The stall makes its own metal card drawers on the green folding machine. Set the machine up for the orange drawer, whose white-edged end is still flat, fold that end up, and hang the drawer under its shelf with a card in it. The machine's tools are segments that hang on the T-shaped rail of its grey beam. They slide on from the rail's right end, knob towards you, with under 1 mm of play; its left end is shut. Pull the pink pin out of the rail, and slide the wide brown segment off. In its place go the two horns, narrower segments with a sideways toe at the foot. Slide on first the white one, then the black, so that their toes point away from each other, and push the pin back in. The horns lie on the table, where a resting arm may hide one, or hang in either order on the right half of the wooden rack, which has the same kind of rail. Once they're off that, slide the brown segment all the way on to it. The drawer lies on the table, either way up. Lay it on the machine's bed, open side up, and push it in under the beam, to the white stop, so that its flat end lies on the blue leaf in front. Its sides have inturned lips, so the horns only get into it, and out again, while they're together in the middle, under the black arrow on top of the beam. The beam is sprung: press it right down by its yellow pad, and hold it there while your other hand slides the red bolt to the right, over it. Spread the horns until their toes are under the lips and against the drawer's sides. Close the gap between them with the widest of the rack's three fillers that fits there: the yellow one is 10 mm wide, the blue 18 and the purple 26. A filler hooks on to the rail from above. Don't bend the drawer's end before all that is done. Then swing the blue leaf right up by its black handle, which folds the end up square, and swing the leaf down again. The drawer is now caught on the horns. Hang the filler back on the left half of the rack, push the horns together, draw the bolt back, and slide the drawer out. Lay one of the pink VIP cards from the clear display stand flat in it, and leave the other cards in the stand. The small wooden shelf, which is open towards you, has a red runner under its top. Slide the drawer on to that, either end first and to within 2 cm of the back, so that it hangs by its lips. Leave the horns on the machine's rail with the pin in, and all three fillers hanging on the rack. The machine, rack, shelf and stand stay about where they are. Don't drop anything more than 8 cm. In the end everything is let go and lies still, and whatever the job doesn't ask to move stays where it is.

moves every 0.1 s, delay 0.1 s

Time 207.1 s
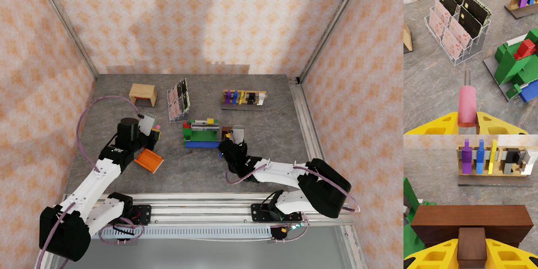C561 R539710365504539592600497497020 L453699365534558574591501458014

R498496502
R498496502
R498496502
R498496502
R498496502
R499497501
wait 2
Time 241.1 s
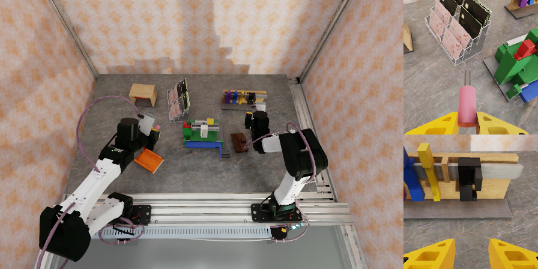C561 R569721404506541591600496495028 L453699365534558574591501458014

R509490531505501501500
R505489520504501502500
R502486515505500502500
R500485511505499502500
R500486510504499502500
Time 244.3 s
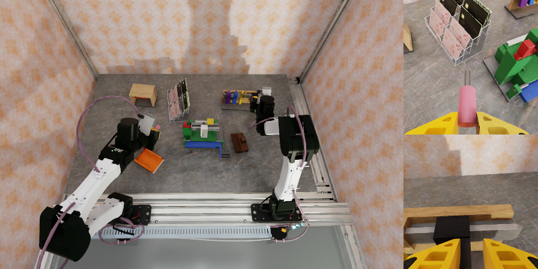C561 R578719423506535594600500493019 L453699365534558574591501458014

R515506493496498499500
R517506493496499499500
R518506493497500499500
R515505492497501499500
R512506493497501499495
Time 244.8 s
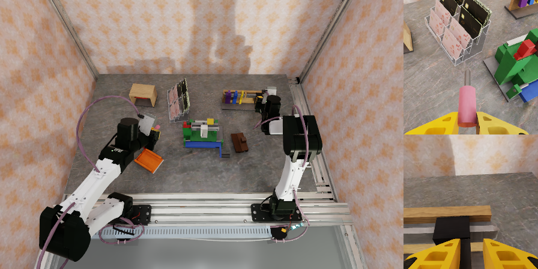C561 R583719424505535594600500495019 L453699365534558574591501458014

R511506493497501499495
R512507493497501499500
R514507493496501499500
R513507494497501499500
R509507494497501499500
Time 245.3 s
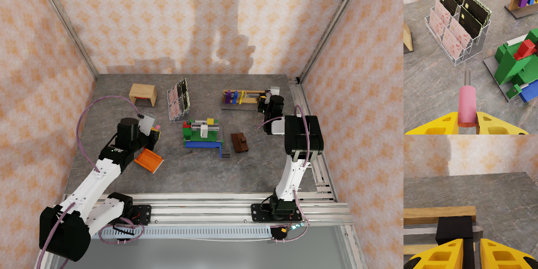C561 R586719423506535593600500494014 L453699365534558574591501458014

R506508494496500499500
R505508494496500499500
R505508494496500499500
R505507494497500499500
R504507494497500499500
R504507494497501500500
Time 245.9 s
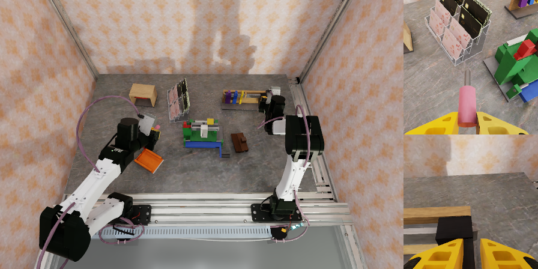C561 R587719423505535593600499495014 L453699365534558574591501458014

R504507494497501500500
R503507495497501500500
R501505496
R499502497
R499500498
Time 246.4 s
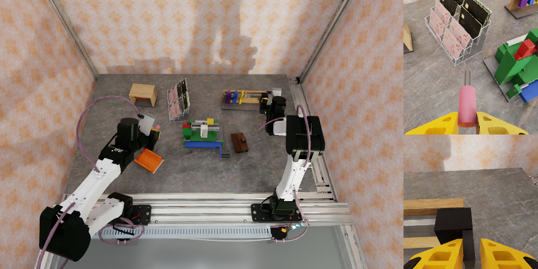C561 R588722422506538592600499494014 L453699365534558574591501458014

R498498500
R498496501
R498496501
R498495501
R499495501
R499496501
R499496501
R499496501
R500496501501500500495
R500496501501500500495
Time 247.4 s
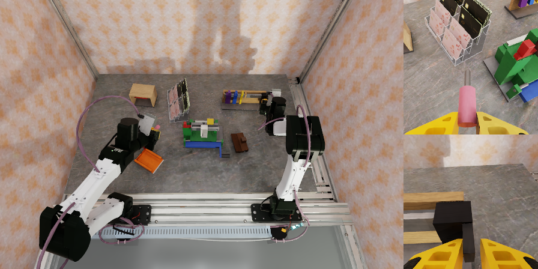C561 R588722422506539592600499494011 L453699365534558574591501458014

R500496501501500500495
R500496501501500500495
R500496501501500500495
R500496501501500500495
R500497501501500500509
R500497501
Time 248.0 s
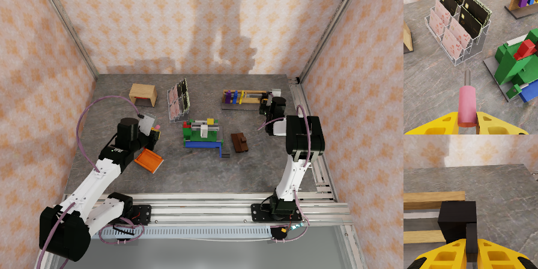C561 R588722422506539592600499494008 L453699365534558574591501458014

R500497501
R500497501
R500497501
R501497501
R501497501
R500497501
R500497501
R500497501
R500497501
R500497501
R500497501
R500497501
R500497501
R503498501
R507498501
R511498501
R515498500
R518498500
R516498500
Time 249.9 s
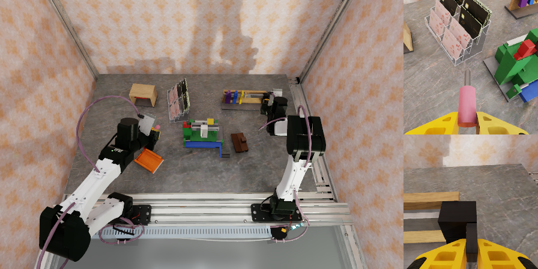C561 R591722421507539592600499493008 L453699365534558574591501458014

R511498501
R507499502
R506500502
R507500502
R506500502
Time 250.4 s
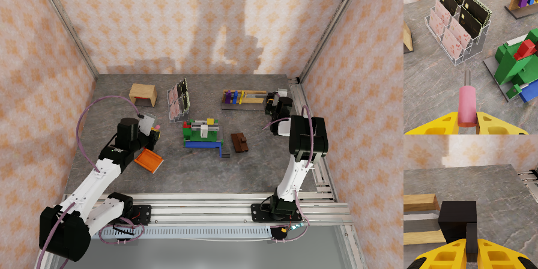C561 R595722421508539592600499492008 L453699365534558574591501458014

R503501502
R500501502
R499500503
R499501503
R499501503
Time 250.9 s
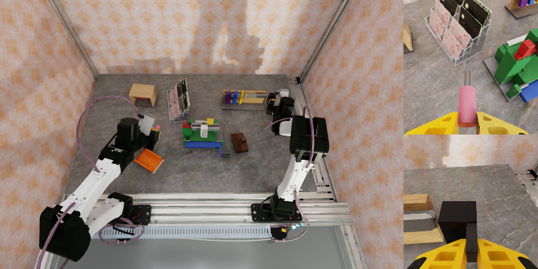C561 R596721421507539592600499492008 L453699365534558574591501458014

R500501502
R500501502
R500502501
R500502501
R500503501
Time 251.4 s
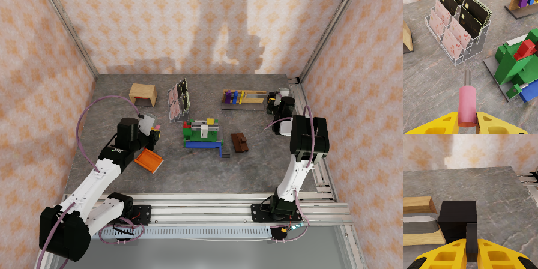C561 R596721421506538592600499494008 L453699365534558574591501458014

R500503501
R501503501
R501503500
R500504500
R500504500
R500505500
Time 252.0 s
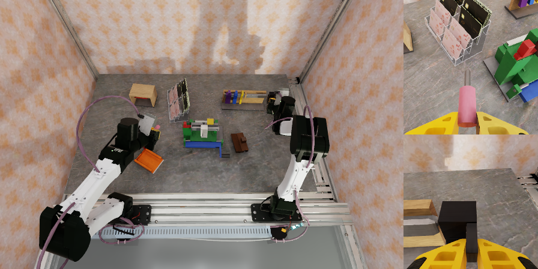C561 R596720422506537593600499494008 L453699365534558574591501458014

R500505499
R500505499
R500504499
R500503499
R500502499
R500502499
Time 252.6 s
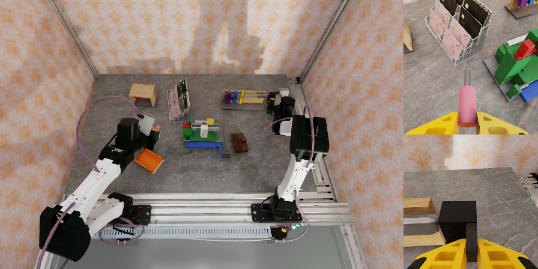C561 R596721422506538592600499494008 L453699365534558574591501458014

hold
R503499491499500500490
R505495483
R499489467500501500493
R490479455502502500493
R481471442503502500493
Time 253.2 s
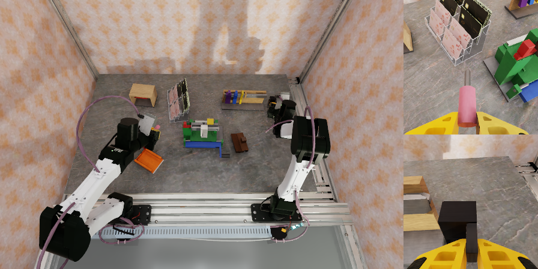C561 R597725413507543590600500493008 L453699365534558574591501458014

R479470436503503500493
R474480430499503501493
R473491427495504501493
R473499427493506500493
R474506425491508500493
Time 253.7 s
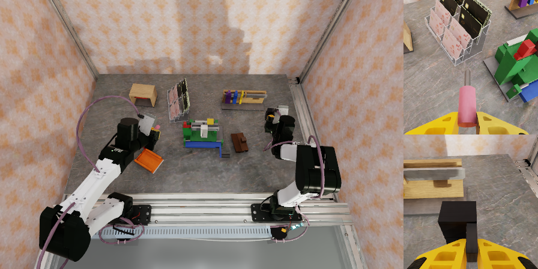C561 R585714388506539592600499494008 L453699365534558574591501458014

R473507429492508499493
R474506433493509498493
R473503443496509498493
R473503451498509498493
R471505462498508500493
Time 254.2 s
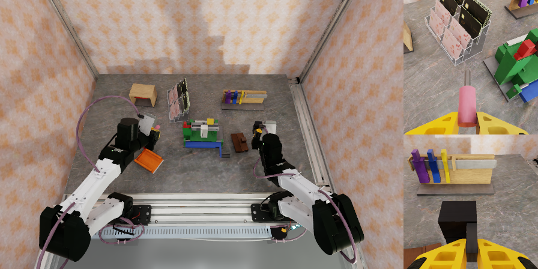C561 R565707367501536593600500499008 L453699365534558574591501458014

R469504471499507500493
R466500486501505503493
R461493500504504506493
R466494510504504505493
R469493514504503505493
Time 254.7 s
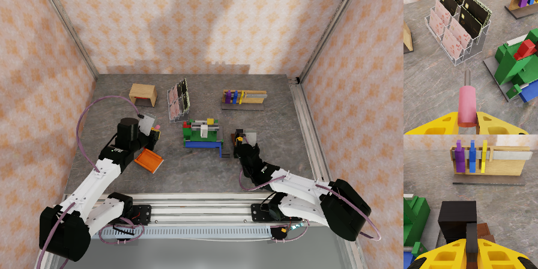C561 R543710362496538592600500505008 L453699365534558574591501458014

R479496512503502503493
R485499508501501501493
R494498503
R498496500
R500495499
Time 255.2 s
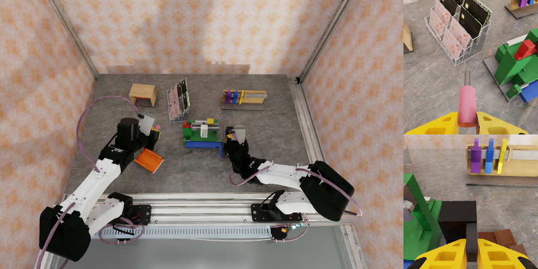C561 R538711365495538592600500505008 L453699365534558574591501458014

R500495498
R500495498
R500495498
R502495499
R503497500
R504498499
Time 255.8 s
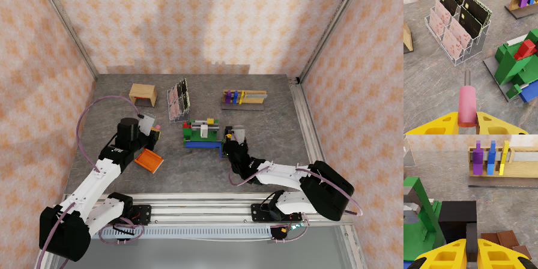C561 R538710365495537593600502505008 L453699365534558574591501458014

R503499499
R502499499
hold
hold
hold
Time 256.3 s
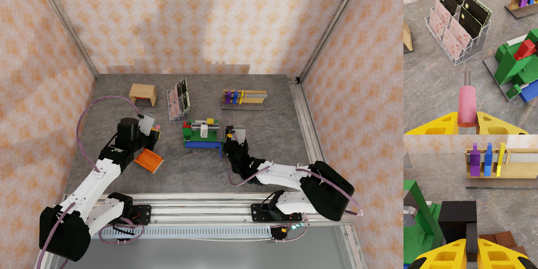C561 R538710365496536593600502503008 L453699365534558574591501458014

hold
hold
hold
hold
hold
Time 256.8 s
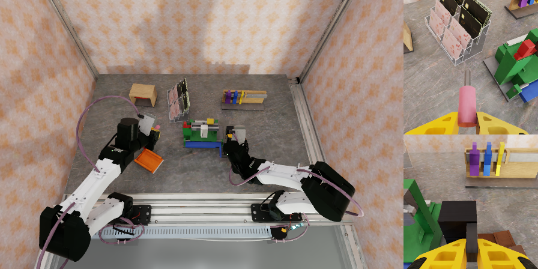C561 R538710365496537593600501503008 L453699365534558574591501458014

hold
R498503499498501498493
R496507497496502496493
R492506497497502497493
R492509498497502497493
R496512499496502496493
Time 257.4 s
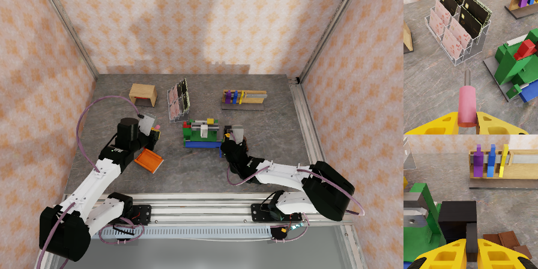C561 R535708364496537593600502504008 L453699365534558574591501458014

R494509501498502498493
R490503503500502501493
R491504503
R496505502
R500507502
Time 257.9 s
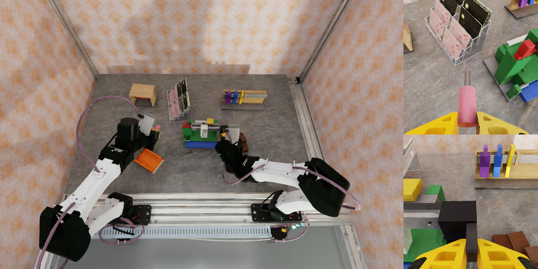C561 R532707365496537593600503503008 L453699365534558574591501458014

R501508501
R500508501
R500508502
R500506501
R500502501
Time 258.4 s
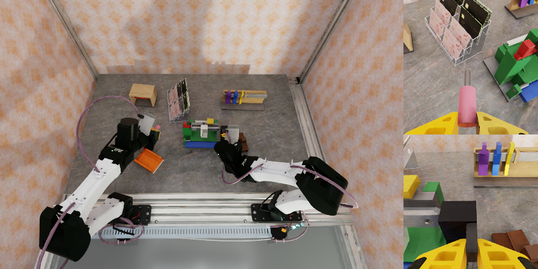C561 R532710365497539592600501502008 L453699365534558574591501458014

hold
hold
R498499501501500500509
R497499501
R497499501
R498498501
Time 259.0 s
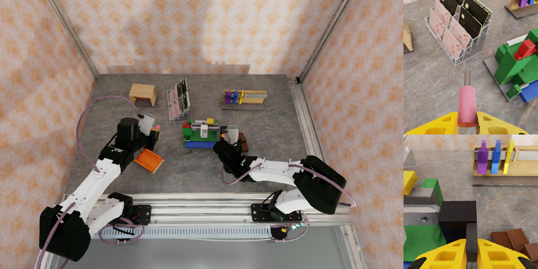C561 R532710365498539592600501502008 L452699365534558574591501458014

R498497501
R498497501
R498498501
R499498501
hold
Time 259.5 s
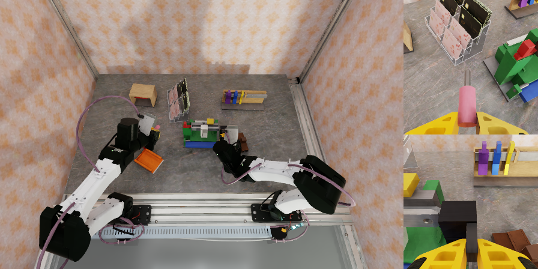C561 R531709365498538592600502502008 L452699365534558574591501458014

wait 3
R498500500499499500500
R496500500
R494500500499498500500
R493502499
R494504498499497499500
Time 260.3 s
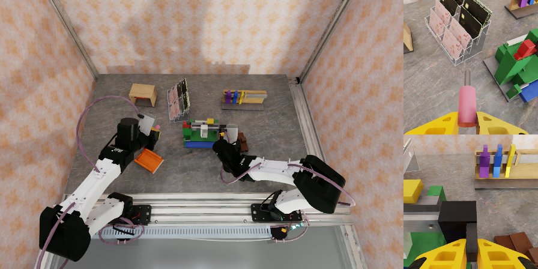C561 R531708366498537593600502502008 L452699365534558574591501458014

R494503498499497499500
R494503498499497500500
R494503498499497500500
R494503498499497500500
R494503498499497500500
R494502498498497500500
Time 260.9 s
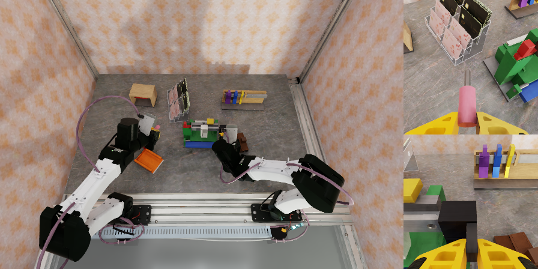C561 R531709366498537593600502501008 L452699365534558574591501458014

R495502498498497500500
R495502498498497500500
R495502498
R496502498
R496502498
R496502498
R496502498
R496502498
R496502498
R496502498
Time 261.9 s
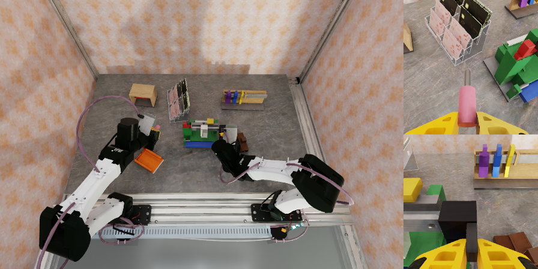C561 R531709366499537593600501501008 L452699365534558574591501458014

R497502498
R497502498
R497501499
R497501499
R497501499
hold
R504499501
R507499502502503499500
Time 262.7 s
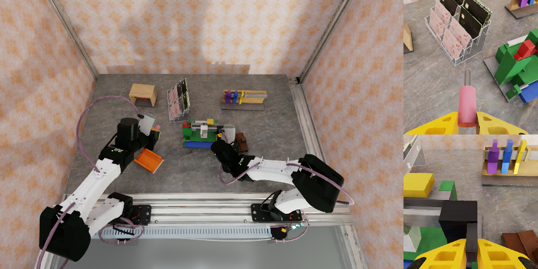C561 R528709365493540592600503506008 L452699365534558574591501458014

R508499502502504499500
R507499502502504499500
R505500500502504499500
R503501499501504498500
R500501498501503498500
R497501498500503498500
R494501498
R493501498
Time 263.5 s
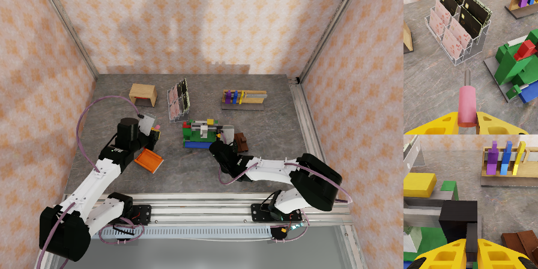C561 R526709365495539592600501505008 L452699365534558574591501458014

R493501498
R494501499
R495501499
R494501500
R492501500500500500500
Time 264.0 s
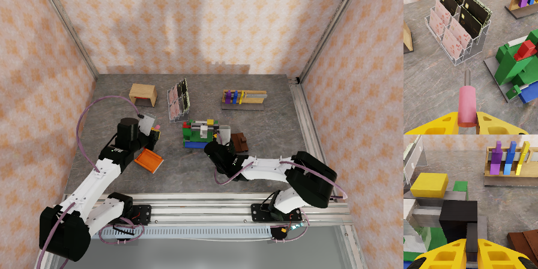C561 R524709364496538592600500504008 L452699365534558574591501458014

R491500500
R493500500
R494500500
R495500500
R496500500
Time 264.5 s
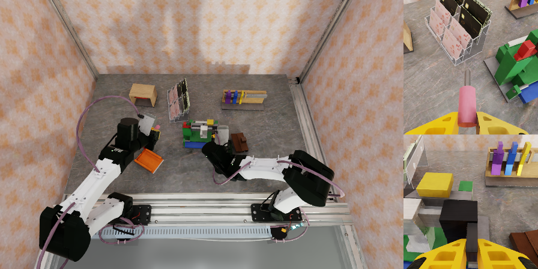C561 R523709364497538592600500503008 L452699365534558574591501458014

R496500500
R496500500
R497500500
hold
hold
hold
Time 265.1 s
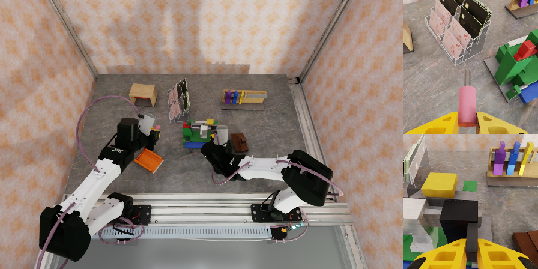C561 R522709364497538592600500504009 L452699365534558574591501458014

R497501500499500500514
R495501500499499500506
R495502502
R502505504500503497500
R504505505500504497500
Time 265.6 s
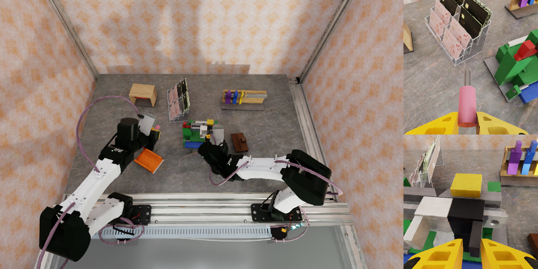C561 R515709364489539591599503510015 L452699365534558574591501458014

R505505504501504497500
R508504504501505497500
R507504504501505497500
R506503505501504497500
R505502505501504497500
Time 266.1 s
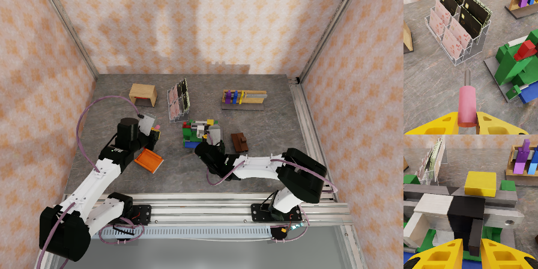C561 R512709364488540591599503512015 L452699365534558574591501458014

R508503505501505497500
R510503504501505497500
R512503504501505497500
R514503504501505497500
R514503504501505497500
R513503504501505497500
R513503504501505497500
R513503504501505497500
R512503503501505497500
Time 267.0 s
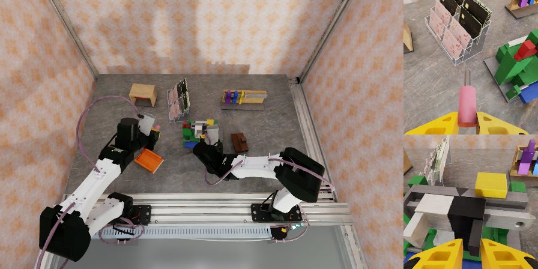C561 R511709364488539591599503512015 L452699365534558574591501458014

R510504502501504497500
R509504501500503498500
R507505501
R505504500
R503503500
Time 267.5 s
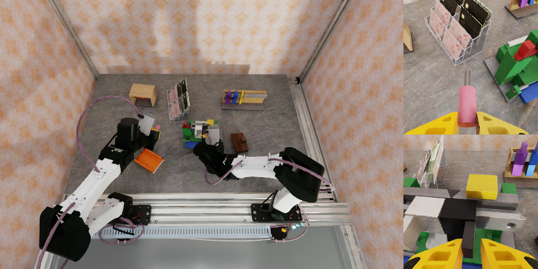C561 R512709364490538592600502509015 L452699365534558574591501458014

R503503500
R503503500
R503503500
R502503500
R502502500
R502502500
R502502500
R502502500
R502502500
R502502500
R502502500
R502502500
R502502500
R503501494500501498508
R504500489500503498508
R502495482500503498510
R498488477501502500506
R493484476502502500513
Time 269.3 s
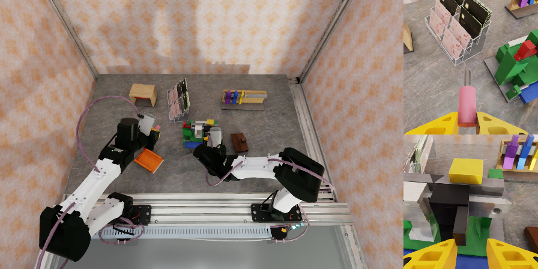C561 R517713361497542591600495505027 L452699365534558574591501458014

R488479478503503502511
R481473486504504505526
R475469494505505507521
R471473500505505508531
R470479502505504508521
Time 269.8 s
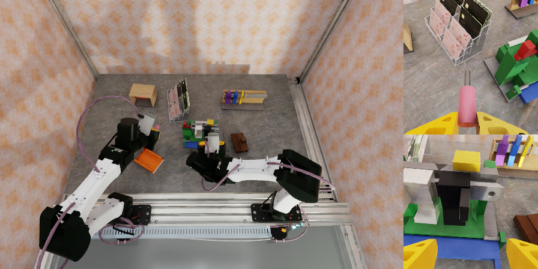C561 R514709356504541591600493498069 L452699365534558574591501458014

R470483508504502509513
R469482515504500512500
R477485514504499509500
R484488511503499506500
R483487507503498506500
